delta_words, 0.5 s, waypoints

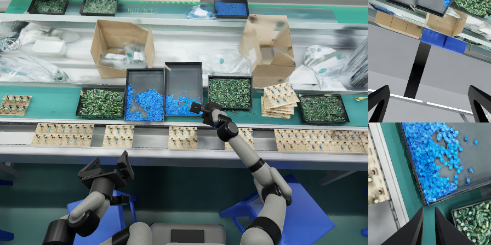R 108 984 569, -36 78 51, 29 -42 86, 13. L -203 683 240, -1 37 93, -95 30 -13, 89. Camera 1064, 1 88 47, 100 -2 0

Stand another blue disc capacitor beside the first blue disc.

R left 55 away 29 tipnear 1 cw 28 tipleft 20 close 1 L close 1
